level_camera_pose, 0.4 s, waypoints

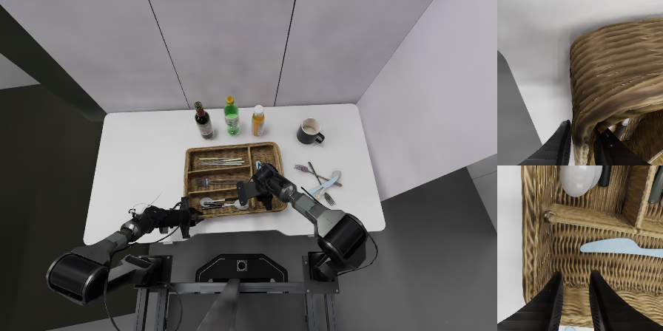R 55 890 213, 1 100 -2, -22 2 98, 19. L -182 944 142, 52 84 16, -9 -13 99, 17. Camera 1012, 1 94 35, 100 -1 0
R514722303501600498478502598019 L454736285552584516491487599017

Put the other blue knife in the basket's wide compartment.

R557721310501600498452502588020 L454736285552584516491487599008
